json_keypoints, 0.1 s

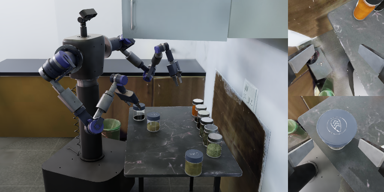R 275 68 113, 21 58 -79, 94 -35 0, 90. L 493 477 185, 38 -4 -92, -9 -100 0, 89. Camera 989 -1673 873, -33 88 -34, 94 35 0
{"right": {"points": [249.9, -1.3, 208.1, 223.8, 86.8, 113.4, 327.0, 48.6, 113.3]}, "left": {"points": [447.9, 481.4, 296.4, 488.4, 422.4, 185.6, 498.5, 531.3, 185.3]}}

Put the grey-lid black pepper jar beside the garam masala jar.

{"right": {"points": [252.2, 9.5, 168.3, 226.1, 96.6, 72.6, 329.3, 58.4, 73.0]}, "left": {"points": [450.0, 481.7, 297.0, 490.6, 422.4, 186.3, 501.2, 531.8, 186.2]}}
